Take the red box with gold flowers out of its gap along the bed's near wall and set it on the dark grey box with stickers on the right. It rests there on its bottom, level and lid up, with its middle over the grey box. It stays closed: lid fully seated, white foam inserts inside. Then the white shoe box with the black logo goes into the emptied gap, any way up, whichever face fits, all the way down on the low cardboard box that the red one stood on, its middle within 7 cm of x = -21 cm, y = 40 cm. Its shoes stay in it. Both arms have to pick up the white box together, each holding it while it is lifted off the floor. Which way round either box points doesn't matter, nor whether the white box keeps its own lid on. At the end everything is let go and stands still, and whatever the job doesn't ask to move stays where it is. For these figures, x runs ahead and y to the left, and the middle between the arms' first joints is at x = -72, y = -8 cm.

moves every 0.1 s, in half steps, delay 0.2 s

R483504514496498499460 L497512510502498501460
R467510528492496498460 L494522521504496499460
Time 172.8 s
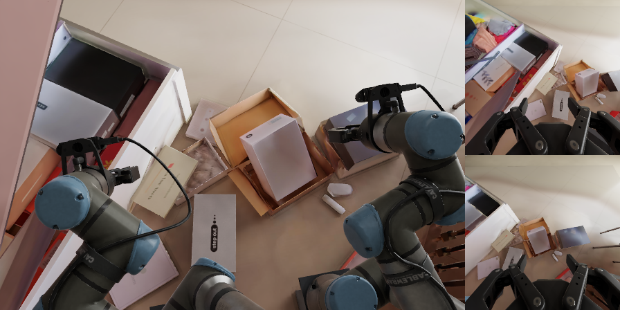C569 R565706344488588546597502522088 L426709315491589545598499521087

R435520552484494497460 L486544540511494499460
R419526564480492496460 L481556553513492499460
R386538577476488495460 L474582574519488499460
R366548582475486493460 L470596589521486498460
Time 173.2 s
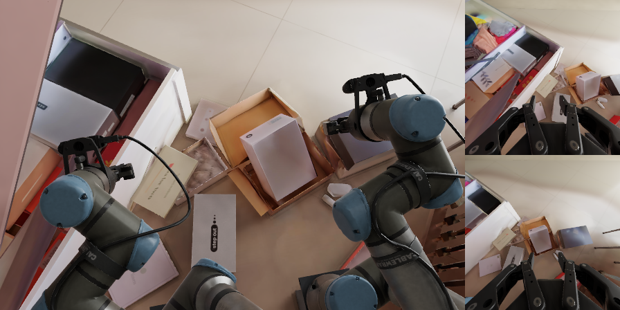C569 R556709351488592538597502525046 L424716320489586549597498524046

R348560579477484493469 L465612600524484497463
R346562572479484494483 L464612602526484497478
R343566559483484495495 L462616603526482497493
R343568552485484496500 L460616601528482498500
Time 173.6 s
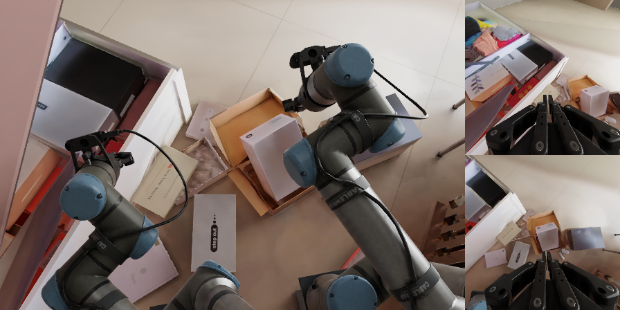C569 R534718364489596525594502533003 L418731335486580559595494532003

R344572542488484497500 L455618599526484495500
R345574538490482497500 L450618594526484495500
R345574532492484498500 L445616588527486493500
R345576530492484498500 L443616581527486493500
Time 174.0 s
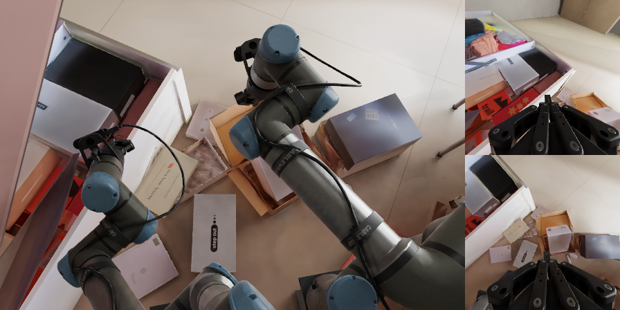C569 R502732374490598514590503543000 L409755356480568571590485541000

R349574527494484498500 L438610570526488491500
R353576524494484498500 L434606562524490490500
R363572521494486498500 L434596549522492490500
R370570518494486498500 L434590539520494489500
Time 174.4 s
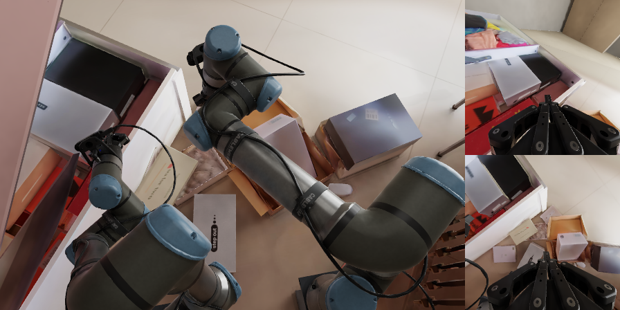C569 R475746379490599509585504552000 L398775369476556579586474544000

R377568516496486499500 L436580525517494486500
R383566514496486499500 L437574515515496485500
R388566513496488499500 L437566501511498482500
R390566512496488499500 L434562489509502482500
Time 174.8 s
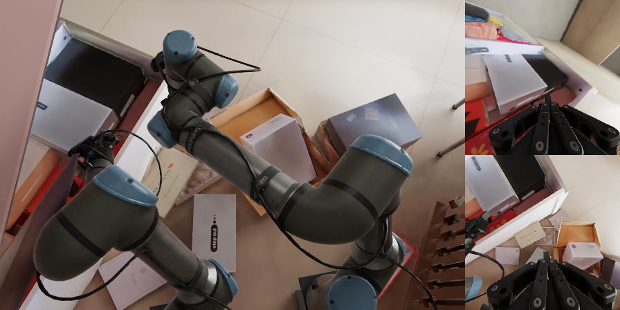C569 R453758382490599505581505559000 L387790375478549584581462544000

R391570510496488499500 L434556468504504480500
R393570509496488499500 L439556453500504479500
R398572508496488499500 L439550430496506478500
R402574507498488499500 L438546420497506476500
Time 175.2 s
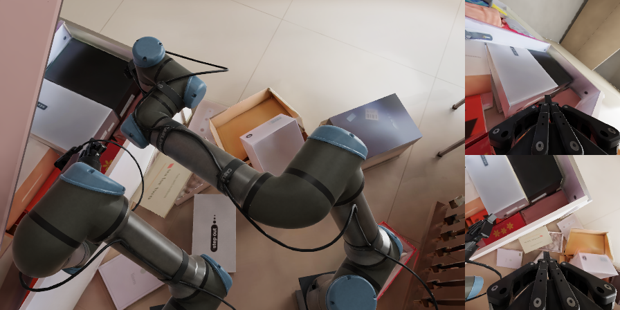C569 R433770384491600502576506565000 L375801370485549586577451541000

R407576504498488499500 L439540407494506477500
R410578503496488499500 L442534406492502479500
R415580500496488499500 L444532405490500483500
R419582499496488499500 L446532405492496485500
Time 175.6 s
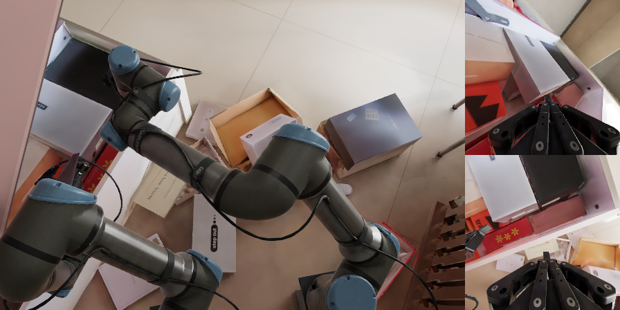C569 R416783385491600500571506570000 L364809355495553584570442541000

R428586496499490498500 L452534407493494488500
R435588494499490498500 L456536408493492488500
R445590490498490499500 L457536411493492488500
R449588489498490499500 L459536413493490488500
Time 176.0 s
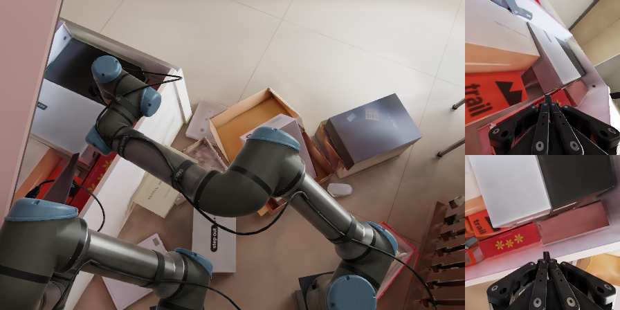C569 R402798385492600498566507575000 L355815338497558581563438546000

R456590487498490499500 L459536413493490490500
R458590486498490499500 L458536415492490491500
R467580486498492499500 L465532425492492491500
R470566487498494499500 L470528437494494492500
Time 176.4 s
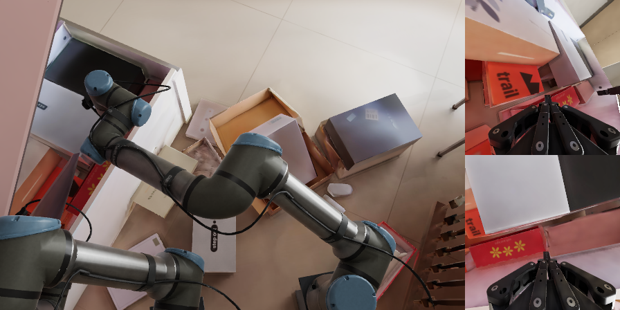C569 R394814383493600496561507579000 L348822322497562578556436553000

R479548492 L480520455495496494500
R485538494498496499500 L483516466497496497500
R493520496 L492508483
R497508497 L496504493
